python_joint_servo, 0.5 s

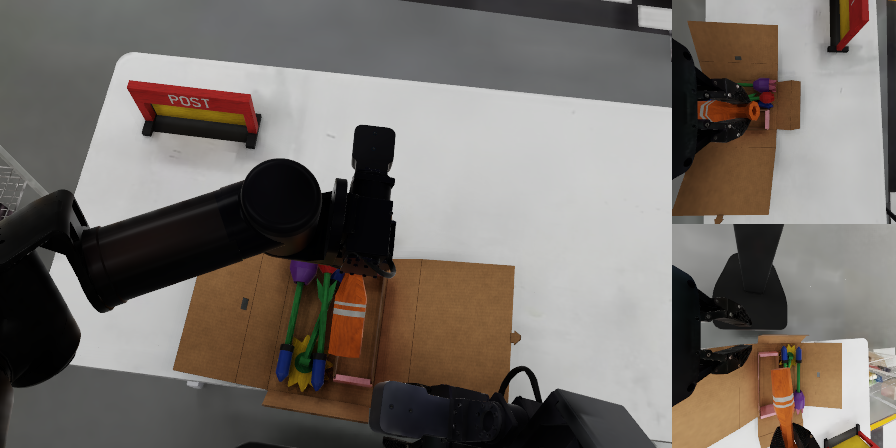R joints -12 -45 64 -146 18 77 47, 186 -48 131, 2 41 -91, 100 -4 0, 35. L joints -53 26 -73 -93 133 27 86, 398 31 141, 11 2 -99, 0 -100 -2, 26. Camera 141 28 926, 37 4 -93, 12 -99 0
right.servo_j([-0.208, -0.782, 1.122, -2.550, 0.321, 1.337, 0.819])
right.gripper.move(0.035)
left.servo_j([-0.923, 0.449, -1.277, -1.623, 2.328, 0.475, 1.493])
left.gripper.move(0.026)

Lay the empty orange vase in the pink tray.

left.servo_j([-1.015, 0.394, -1.406, -1.473, 2.447, 0.500, 1.393])
left.gripper.move(0.000)
